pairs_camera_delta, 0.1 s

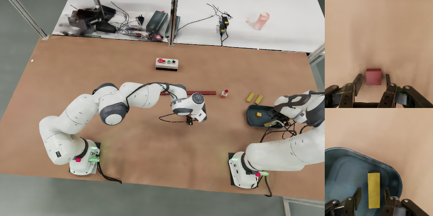R 794 95 1191, -1 47 88, 30 84 -45, 48. L 185 83 1233, -2 40 92, 3 92 -40, 48. Camera 1178, 2 -39 -92

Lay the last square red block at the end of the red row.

R: position x=+7 y=+4 z=+21 rotation rx=-1.7 ry=+1.4 rz=-0.1 | L: position x=+0 y=+0 z=+0 rotation rx=+0.0 ry=+0.1 rz=+0.1
